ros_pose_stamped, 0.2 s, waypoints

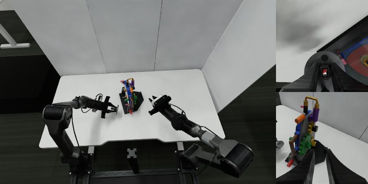R 284 -117 240, 79 51 -33, 58 -81 12, 17. L 315 129 72, 13 -69 -71, 89 -24 40, 20. Camera -154 -43 970, 56 1 -83, -2 -100 -2
right_pose: {position: {x: 0.2836, y: -0.1168, z: 0.2401}, orientation: {x: -0.765, y: -0.281, z: -0.566, w: 0.128}}
right_gripper: {position: 0.0174}
left_pose: {position: {x: 0.3148, y: 0.1286, z: 0.0723}, orientation: {x: 0.774, y: 0.506, z: -0.145, w: 0.352}}
left_gripper: {position: 0.0197}

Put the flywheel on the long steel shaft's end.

right_pose: {position: {x: 0.2836, y: -0.1168, z: 0.2401}, orientation: {x: -0.765, y: -0.281, z: -0.565, w: 0.129}}
right_gripper: {position: 0.0171}
left_pose: {position: {x: 0.3470, y: 0.1184, z: 0.0838}, orientation: {x: 0.652, y: 0.612, z: -0.228, w: 0.385}}
left_gripper: {position: 0.0000}
